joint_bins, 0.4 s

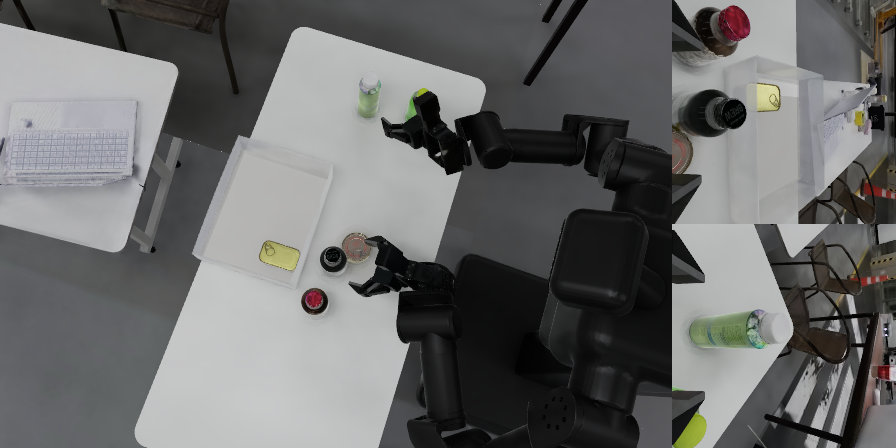R joints 6 -31 9 -116 -57 24 -66, 477 -367 162, 71 -51 -49, -59 -81 -1, 89. L joints -24 29 -61 -115 66 21 72, 453 26 158, 84 -2 -54, -2 -100 0, 98. Camera 410 282 1540, 8 -23 -97, -94 -33 0

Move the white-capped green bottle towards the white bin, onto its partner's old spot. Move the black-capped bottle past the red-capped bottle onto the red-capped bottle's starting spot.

112 136 131 147 133 129 130 210 137 129 120 132 111 115 120 235
